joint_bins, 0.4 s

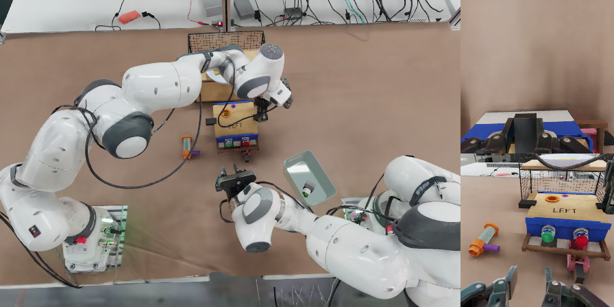R joints -30 -47 119 -132 -55 152 139, 174 12 98, 85 16 -50, 19 -98 0, 36. L joints -52 50 -8 -69 6 119 27, 393 -117 103, -1 -1 -100, -100 -6 1, 26. Camera -185 17 1055, 40 -1 -91, -4 -100 -1

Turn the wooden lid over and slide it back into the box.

128 128 128 128 128 128 128 107 128 128 128 129 128 127 127 192
